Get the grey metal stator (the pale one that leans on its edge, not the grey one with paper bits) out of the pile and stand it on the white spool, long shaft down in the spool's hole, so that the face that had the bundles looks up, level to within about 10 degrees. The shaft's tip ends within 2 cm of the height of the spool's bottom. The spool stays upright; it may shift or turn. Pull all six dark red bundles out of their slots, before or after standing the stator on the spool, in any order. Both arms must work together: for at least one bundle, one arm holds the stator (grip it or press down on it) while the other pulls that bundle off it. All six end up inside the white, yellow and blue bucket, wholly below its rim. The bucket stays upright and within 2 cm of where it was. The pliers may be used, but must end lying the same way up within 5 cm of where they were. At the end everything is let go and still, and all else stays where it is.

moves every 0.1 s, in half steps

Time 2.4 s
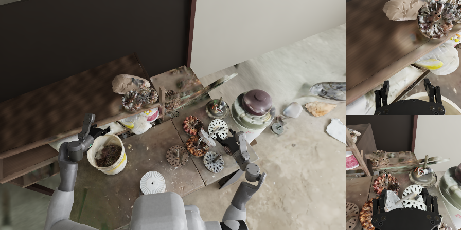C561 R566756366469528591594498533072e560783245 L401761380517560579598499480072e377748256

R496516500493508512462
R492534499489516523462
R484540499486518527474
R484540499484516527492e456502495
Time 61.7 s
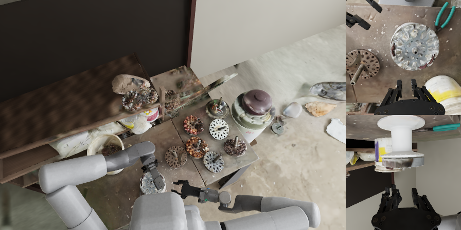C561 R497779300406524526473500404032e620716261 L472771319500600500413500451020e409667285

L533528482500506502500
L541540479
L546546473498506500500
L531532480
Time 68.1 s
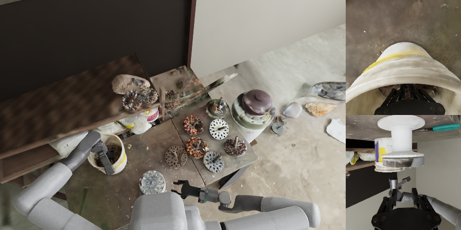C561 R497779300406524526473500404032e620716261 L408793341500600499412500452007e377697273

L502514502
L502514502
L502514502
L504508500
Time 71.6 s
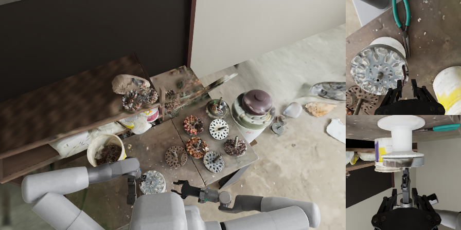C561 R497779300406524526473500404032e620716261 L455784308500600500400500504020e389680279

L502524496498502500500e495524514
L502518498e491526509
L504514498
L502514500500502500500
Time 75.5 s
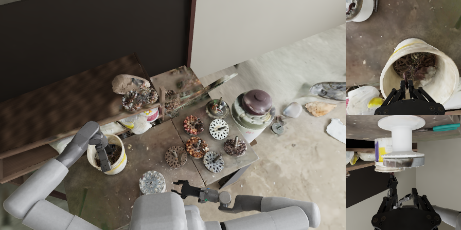C561 R497779300406524526473500404032e620716261 L416767341500600500405500469007e381682270

L458558529498486500494
L473536516498492500494
L486544507498492502494e491532511
L492560507500490502494e489542513
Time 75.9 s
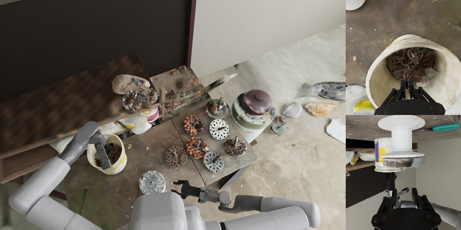C561 R497779300406524526473500404032e620716261 L411777345500600500407500462007e381687273

L490572503498488500494
L494548502500492500494
L496538500500494500494
L500536498500494500494
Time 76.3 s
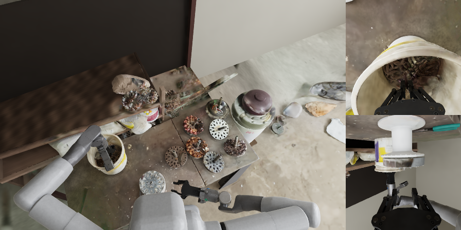C561 R497779300406524526473500404032e620716261 L411787345500600500410500457007e380692275

L498536496498494500494e494528504
L500530496500494500494e492528503
L500526498
L502520498500498500494
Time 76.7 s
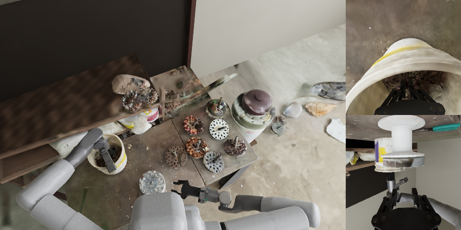C561 R497779300406524526473500404032e620716261 L411792345501600500411501453007e379696276

L500516498498498502494
L500514500500496502494
L498516500
L498516498
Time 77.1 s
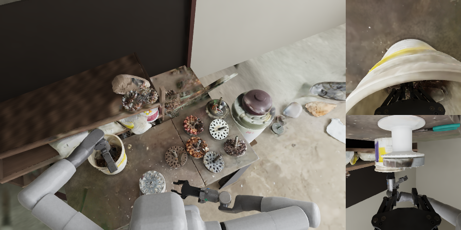C561 R497779300406524526473500404032e620716261 L411795345500600500412500452007e379697277

L498510496
L498504498e496512500
Le496510500
hold
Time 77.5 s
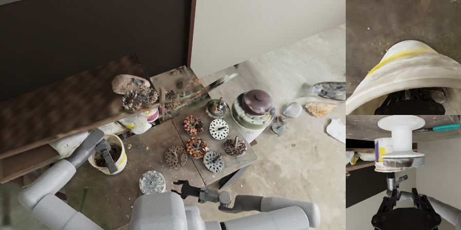C561 R497779300406524526473500404032e620716261 L411796344500600500412500452007e379698277

hold
hold
L502454500500516500515
L504410498500532500515
L518386497502538498512
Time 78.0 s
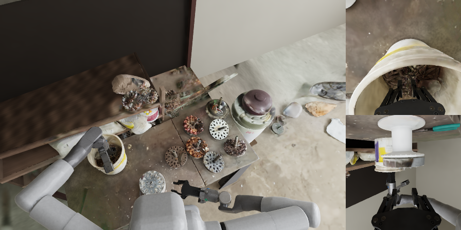C561 R497779300406524526473500404032e620716261 L412785343500600498406500465019e379694274

L529390488502538500500
L550406473504538500500
L566420464504538500500e515442481
L569450458502534500500e519446489
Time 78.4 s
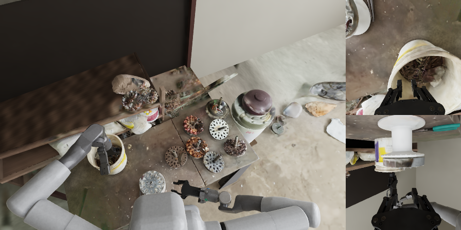C561 R497779300406524526473500404032e620716261 L422768337501600500400501491020e379686271

L561472462502530502500
L559484460500528502500
L537488478500518500500
L539498478500518500500
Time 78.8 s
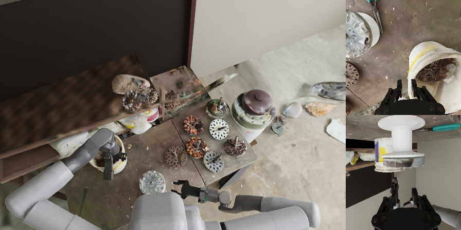C561 R497779300406524526473500404032e620716261 L432765331500600500400500507020e382681270

L552506469500522500500e518476507
L565508458500526500500e523472511
L534504474500516502500
L534514476500516502500
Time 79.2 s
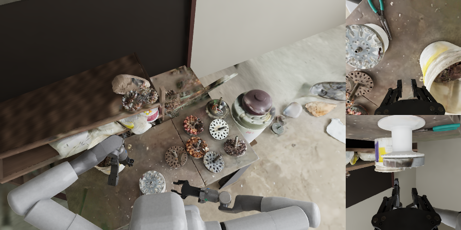C561 R497779300406524526473500404032e620716261 L441767325500600500402500521020e385678272

L548522471500522500500
L561530460498528500500
L536520474500518500500
L531530478500518500500
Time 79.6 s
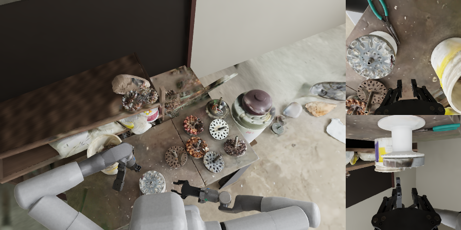C561 R497779300406524526473500404032e620716261 L450771319500600500406500535020e387679276

L535544478500522500500
L542552469496524500500
L527534478498516500500
L515532487498510500500
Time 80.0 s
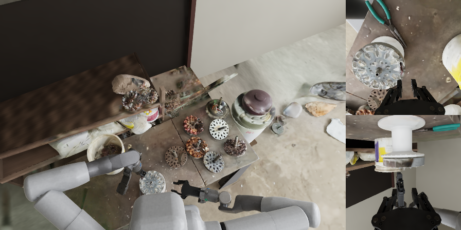C561 R497779300406524526473500404032e620716261 L456779315500600500411500546020e389683281

L508536495500506500500
L506536492498506500500
L506528492
L506522494
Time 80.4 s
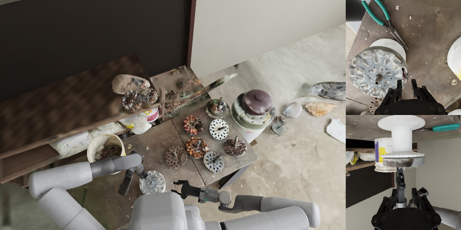C561 R497779300406524526473500404032e620716261 L457786315500600500413500550020e389687284

L504518496500504500500
L504516498
L504516496
L504516498
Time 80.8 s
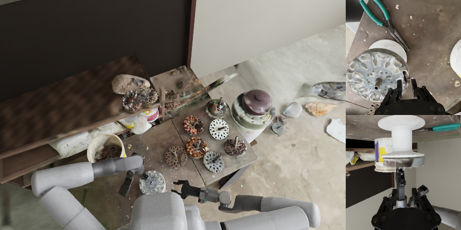C561 R497779300406524526473500404032e620716261 L457789314500600500414500551020e390689286

L504516498500504500500
L502510498
L502504498
hold
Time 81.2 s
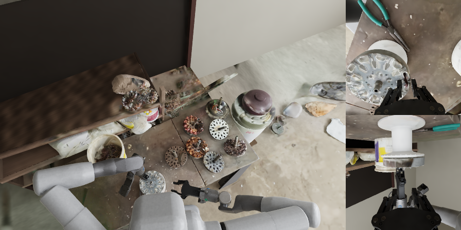C561 R497779300406524526473500404032e620716261 L458790314500600500415500552020e390690286

hold
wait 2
L500502498498500500480
L500502498498500500480
L500500500500500500490
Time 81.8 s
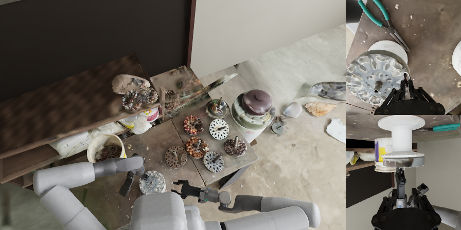C561 R497779300406524526473500404032e620716261 L458790314500600500415500552007e390690286

L502500500500500500494
L500500500500500500494
L500500500500500500494
L498470500
L496440502
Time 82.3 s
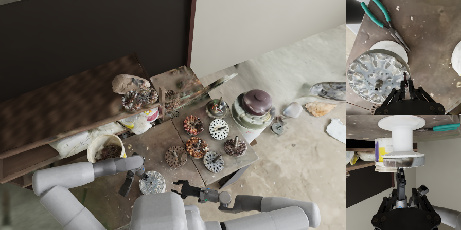C561 R497779300406524526473500404032e620716261 L457787313500600498415501552007e390688285

L481414519502484500494
L462406536504468500494
L440414556506464500494
L428424562504464500494
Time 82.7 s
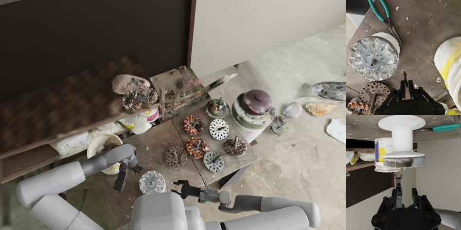C561 R497779300406524526473500404032e620716261 L450770320500600498406501534007e387679276

L430446558502468502494
L437464552504472502494
L441474544502474500494
L462482528500484500494
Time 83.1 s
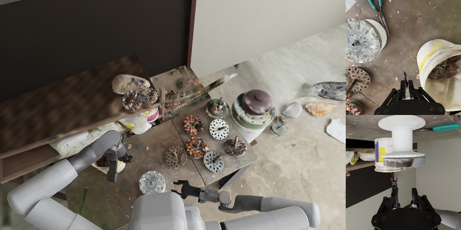C561 R497779300406524526473500404032e620716261 L438763329500600499401500516007e385677272

L460490530502486500494
L447494539500480500494
L437492546500474500494
L460496528500484502494
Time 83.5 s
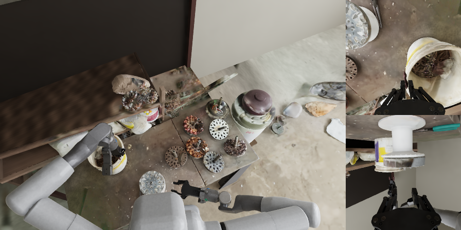C561 R497779300406524526473500404032e620716261 L429762336500600500400500503007e385678271

L462506528500486502494
L452516535500480500494
L439522542500476500494
L462514524500484500494
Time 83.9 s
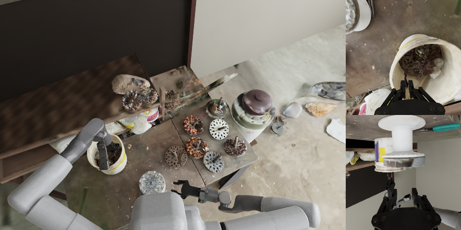C561 R497779300406524526473500404032e620716261 L421764342500600500400500491007e385679273

L469528520500484500494
L466546524500480500494
L458560525500476500494
L471566516498474500494e487546517
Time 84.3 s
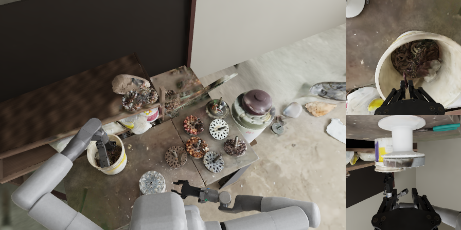C561 R497779300406524526473500404032e620716261 L414774347500600500403500476007e384684276

L484572507498474500494e487550515
L492570503500478500494
L494546500500486500494
L498536498498490500494
